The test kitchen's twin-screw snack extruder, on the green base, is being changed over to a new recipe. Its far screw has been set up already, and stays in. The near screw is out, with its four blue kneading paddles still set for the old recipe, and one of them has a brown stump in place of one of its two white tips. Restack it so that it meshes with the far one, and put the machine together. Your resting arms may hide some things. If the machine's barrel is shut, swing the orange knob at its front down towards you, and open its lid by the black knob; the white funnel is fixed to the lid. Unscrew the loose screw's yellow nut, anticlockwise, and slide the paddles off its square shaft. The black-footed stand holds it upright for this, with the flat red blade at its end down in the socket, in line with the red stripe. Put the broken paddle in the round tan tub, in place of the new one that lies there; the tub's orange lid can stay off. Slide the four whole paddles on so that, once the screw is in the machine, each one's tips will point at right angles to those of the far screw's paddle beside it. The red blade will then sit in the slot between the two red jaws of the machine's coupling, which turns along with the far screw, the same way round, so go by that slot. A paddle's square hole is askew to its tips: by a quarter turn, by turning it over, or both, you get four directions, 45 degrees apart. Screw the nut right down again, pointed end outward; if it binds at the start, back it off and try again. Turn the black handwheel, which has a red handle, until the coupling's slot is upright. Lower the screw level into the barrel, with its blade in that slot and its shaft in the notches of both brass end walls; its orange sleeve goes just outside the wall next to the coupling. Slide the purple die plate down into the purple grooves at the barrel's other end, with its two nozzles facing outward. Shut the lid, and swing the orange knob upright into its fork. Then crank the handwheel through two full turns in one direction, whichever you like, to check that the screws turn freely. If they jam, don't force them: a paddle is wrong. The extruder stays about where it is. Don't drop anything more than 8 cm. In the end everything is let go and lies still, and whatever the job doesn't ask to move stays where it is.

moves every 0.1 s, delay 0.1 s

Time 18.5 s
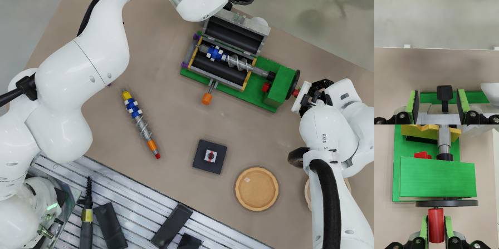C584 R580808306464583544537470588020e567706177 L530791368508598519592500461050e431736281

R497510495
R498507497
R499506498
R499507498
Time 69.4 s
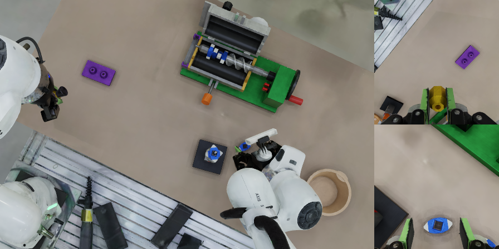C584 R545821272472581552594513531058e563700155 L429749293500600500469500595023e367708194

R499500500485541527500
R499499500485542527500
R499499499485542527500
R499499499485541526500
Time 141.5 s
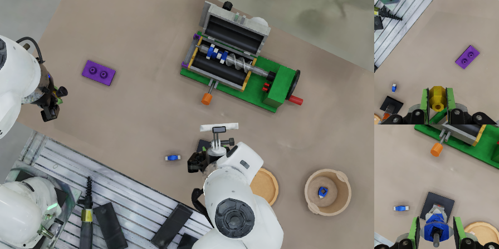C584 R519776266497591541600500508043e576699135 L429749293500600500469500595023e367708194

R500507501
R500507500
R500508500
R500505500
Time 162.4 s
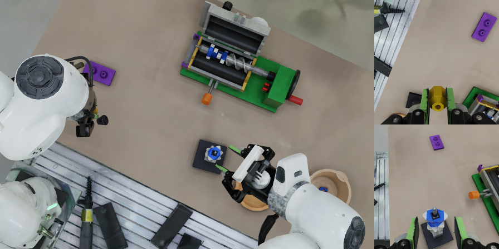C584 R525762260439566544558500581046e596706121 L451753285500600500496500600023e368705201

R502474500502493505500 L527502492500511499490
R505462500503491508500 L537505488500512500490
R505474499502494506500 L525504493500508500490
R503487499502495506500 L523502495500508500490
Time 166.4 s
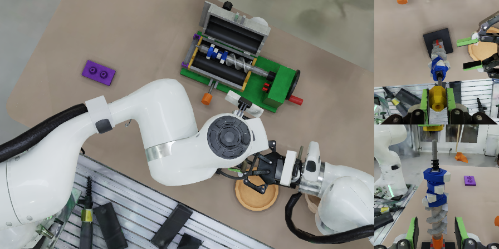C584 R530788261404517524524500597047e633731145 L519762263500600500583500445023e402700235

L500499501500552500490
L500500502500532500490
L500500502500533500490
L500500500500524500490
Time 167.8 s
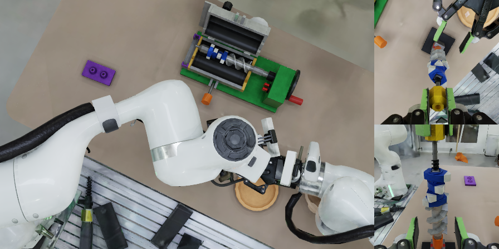C584 R530788260404517524524500597047e633731145 L520765263499600500523500403023e404700236

L500509500
L500506501
L500505500
L499508500
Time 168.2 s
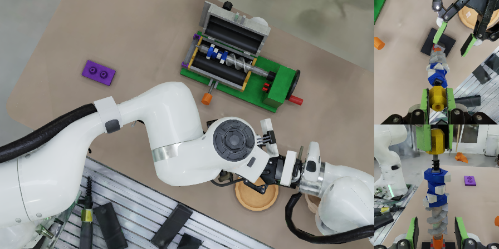C584 R530788260404517524524500597047e633731145 L520769263499600500523500403023e404700236

L499507501
L500506501
L500507501
L500506500
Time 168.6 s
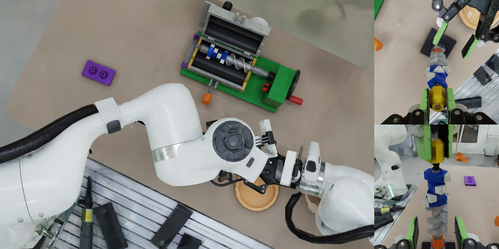C584 R530788260404517524524500597047e633731145 L520771263499600500524501403023e404700236

L500503500
hold
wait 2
L499501501500522500490
L500501501500546500490
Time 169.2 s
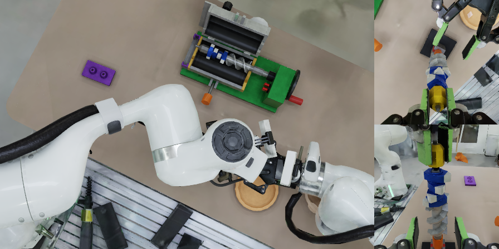C584 R530788260404517524524500597047e633731145 L520772263499600501517501401023e404700236

L500501501500552500490
L500501501500531500490
L499501500500532500490
L499501500499547501490
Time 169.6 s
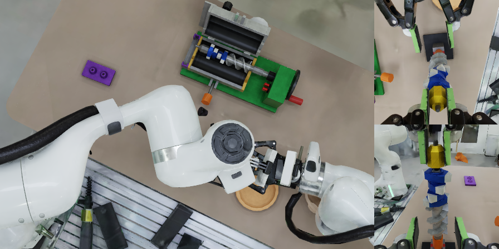C584 R530788260404517524524500597047e633731145 L520773263500600501458501409023e404700236

L499501501499552501490
L500501501499532500490
L501501501500533500490
L501501501500548500490
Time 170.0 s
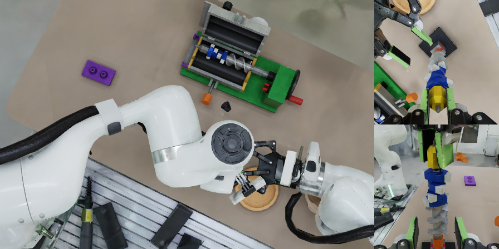C584 R530788260404517524524500597047e633731145 L520773263500600500414500449023e404700236

L500501501500552500490
L499501501499532500490
L499501501499533500490
L500501501500548500490
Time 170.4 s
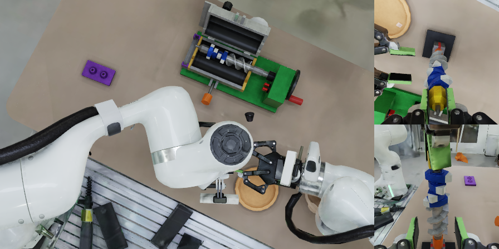C584 R530788260404517524524500597047e633731145 L520773263500600500400500508023e403700236

L500501501500551500490
L499501500500532500490
L499501500499533500490
L500501500499548500490
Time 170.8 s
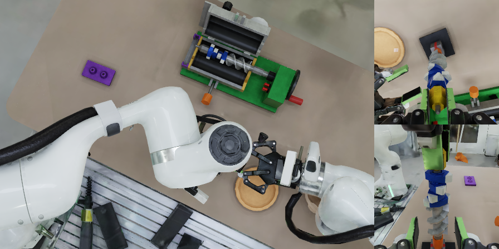C584 R530788260404517524524500597047e633731145 L520773263500600501423499564023e403700235

L500501501499532500490
L500500501500509500490
hold
hold
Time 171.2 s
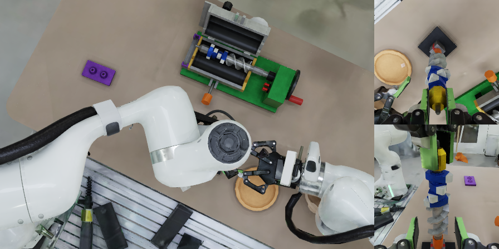C584 R530788260404517524524500597047e633731145 L520774263500600500449500586023e403700235

hold
hold
L500500500500500500514
L500500500500500500511
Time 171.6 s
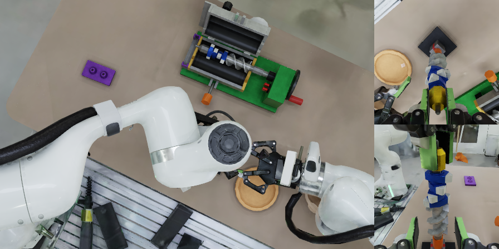C584 R530788260404517524524500597047e633731145 L520773263500600500449500586023e403700235

L500500500500500500511
hold
L500499500500478500500
L500499500500455500500
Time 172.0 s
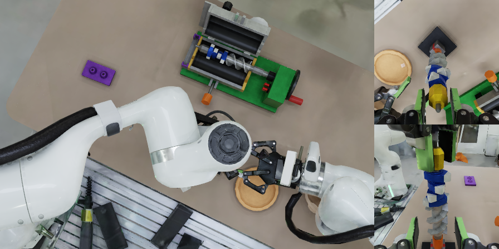C584 R530788260404517524524500597047e633731145 L520774263500600500444500583034e403700235

L500499499500448500500
L500500499500448500500
L500500499500448500500
L500500500500448500500
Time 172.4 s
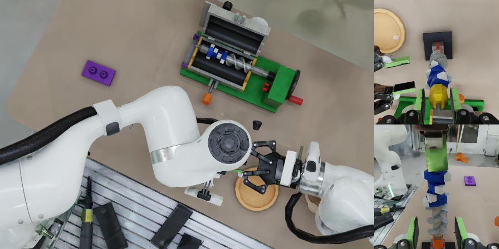C584 R530788260404517524524500597047e633731145 L520773263500600500402500522034e403700236

L500500500500448501500
L500500500500448501500
L501500499500448501500
L501500499500447500500
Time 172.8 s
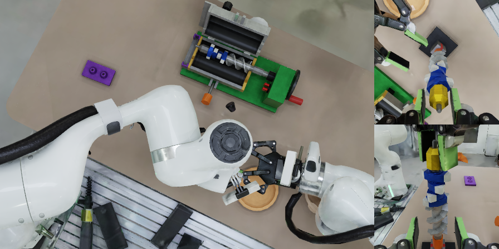C584 R530788260404517524524500597047e633731145 L520774263500600500415500447034e403700236

L501499499500447500500
L501499500500447500500
L500499499500447500500
L500500499500447500500
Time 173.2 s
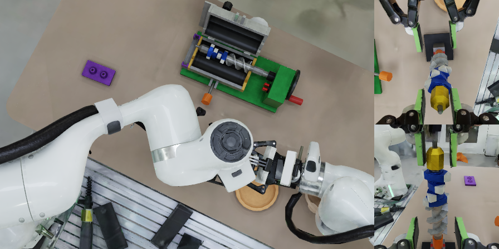C584 R530788260404517524524500597047e633731145 L520773263500600501478501402034e403700236

L500500498500447500500
L500500498500447500500
L500500498499470500466
L500500499499492500466
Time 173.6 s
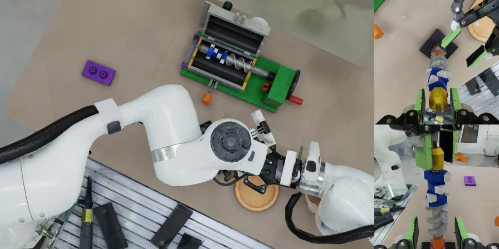C584 R530788260404517524524500597047e633731145 L520773263500600501548501412032e403700236

L499500500499500500470
L499500500500500501477
L500500499500500501477
L500500500500500500477
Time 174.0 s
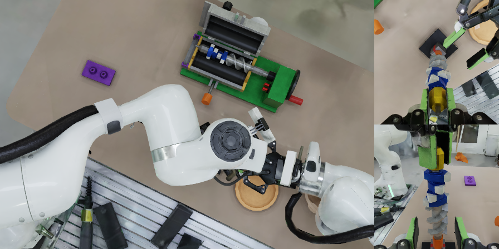C584 R530788260404517524524500597047e633731145 L520773263500600501551501414023e403700236

hold
hold
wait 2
L500501500500524500490
L500501500500545500490
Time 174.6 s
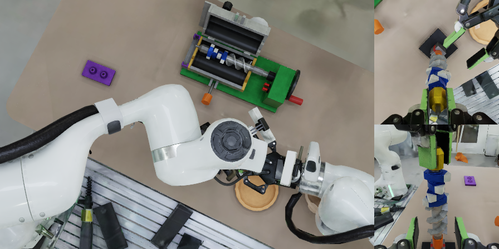C584 R530788260404517524524500597047e633731145 L520773263500600501545501411023e404700236

L499501500500532501490
L499501501500533501490
L499501501500546501490
L500500501499532500490
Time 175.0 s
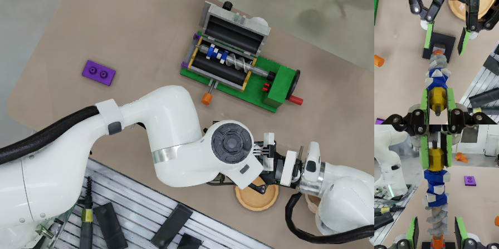C584 R530788260404517524524500597047e633731145 L520774263500600501488501401023e404700236

L500501501500533500490
L500501501500546500490
L499501501500531501490
L499500501500532500490
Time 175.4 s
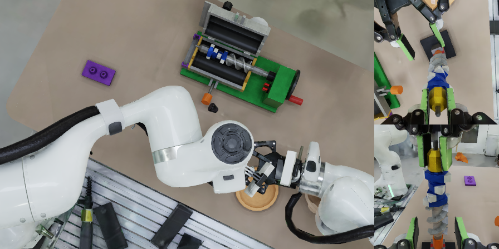C584 R530788260404517524524500597047e633731145 L520774263500600500438500422023e404700236

L499501500500545500490
L499501501500533500490
L499500502500533500490
L499501501500545501490
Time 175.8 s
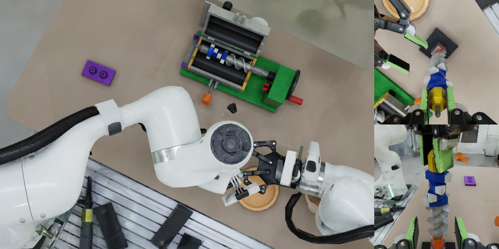C584 R530788260404517524524500597047e633731145 L520774263500600500407500463023e403700236

L499501501500531500490
L499500502500533500490
L499501502500546500490
L499501502500532500490
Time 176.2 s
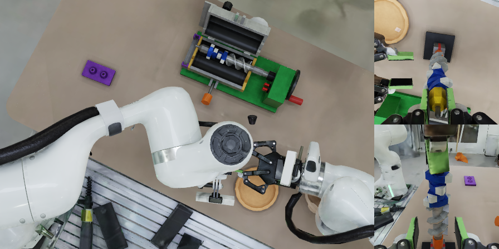C584 R530788260404517524524500597047e633731145 L520774263500600500402500520023e403700236

L499500502500510500490
hold
hold
hold
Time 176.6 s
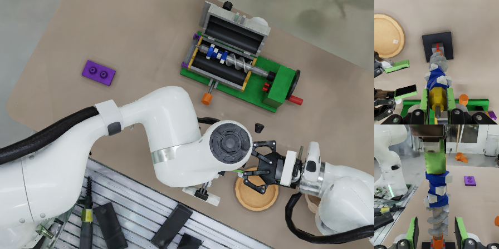C584 R530788260404517524524500597047e633731146 L520774263500600500407500538023e403700236

R504503504500494499500 L500499501501497500490
R508507508500488498500 L500498501501495500490
R508520510500487498500 L500493501501496500490
R502527507500490499500 L500489501
R498528501500493500500 L500486501
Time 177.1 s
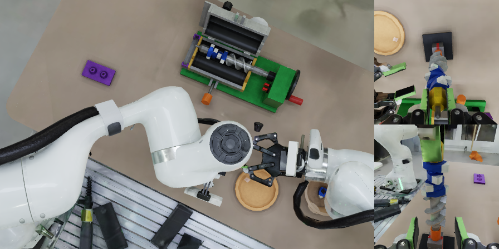C584 R532793262402519511511500599047e632731153 L520774263500600500406500533023e403700236

R502519502500495500500 L499489501
R503510502501497500500 L500493501
R500505501 L500491500
L500488500
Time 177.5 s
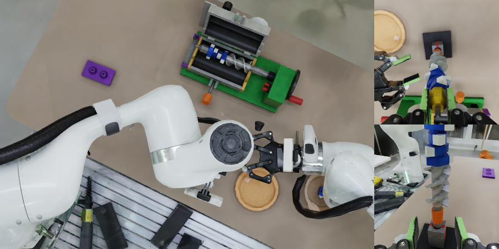C584 R532800262402519504504499600047e633734159 L520770263500600500406500533023e403700236

L500487500
L500490500
L500491500
L500494500500476500490
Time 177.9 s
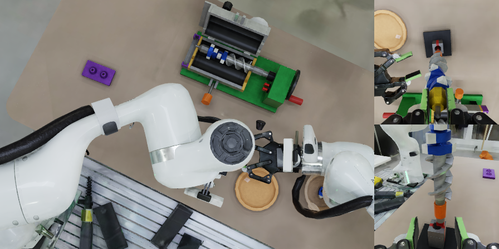C584 R532800263402518504504499600047e633735160 L520767263500600500406500533023e403700236

L500496500500455500490
L501499499500468500490
L501499498500467500490
L501498499500454500490
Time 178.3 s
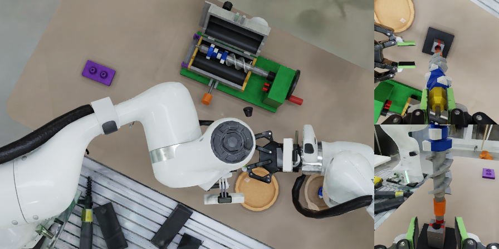C584 R532800263402518504504499600047e633735160 L520766263500600500401500486023e403700236

L501498499500468500490
L501498499500467500490
L501498499500452500490
L501498498500448500490
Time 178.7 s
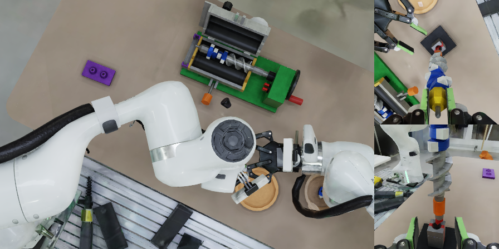C584 R532800263402518504504499600047e633735160 L520766264500600500425500434023e404700236

L501498498500467500490
L501498498500466500490
L501498499500452500490
L501498498500448500490
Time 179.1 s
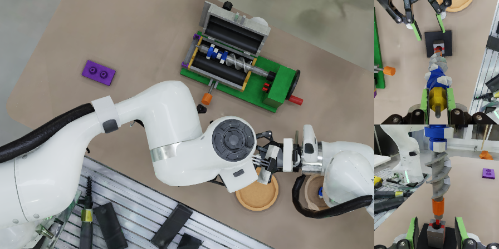C584 R532800263402518504504499600047e633735160 L520766263500600501478501403023e404700236

L501498498500468500490
L501498498500467500490
L501498499500452500490
L501495498500461499490
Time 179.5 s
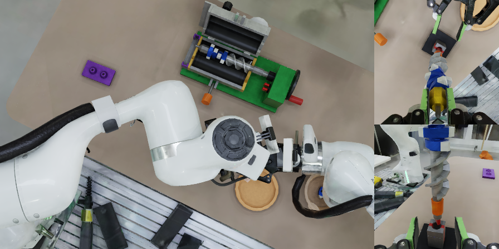C584 R532800263402518504504499600047e633735160 L520766263499600501538501407023e404700236

L501492498499477499490
L501492498499488499490
L500495499499495500490
L500498499
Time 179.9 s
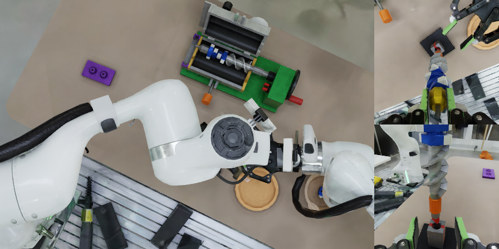C584 R532800263402518504504499600047e633735160 L520764263500600500565500424023e404700236

L500498499
L501498499
L501498499
hold
hold
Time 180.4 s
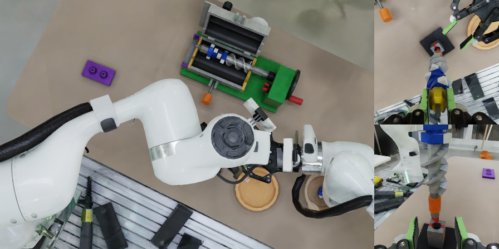C584 R532800263402518504504499600047e633735160 L520764263500600500565500424023e404700236

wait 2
R488502499499502500500
R479504499498503501500
R479504499498503501500
R485502501
